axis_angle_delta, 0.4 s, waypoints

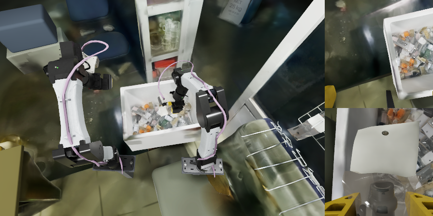R 293 -64 400, -21 29 -93, 94 32 -11, 43. L 270 275 641, 48 3 -87, 3 -100 -1, 94. Camera -155 -16 1212, 48 1 -88, 3 -100 1

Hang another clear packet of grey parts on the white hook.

right position: 0.9 -8.9 5.3; rotation: 0.22 -0.37 -0.90 40.2; gripper: 0.0
left position: 0.0 0.0 0.0
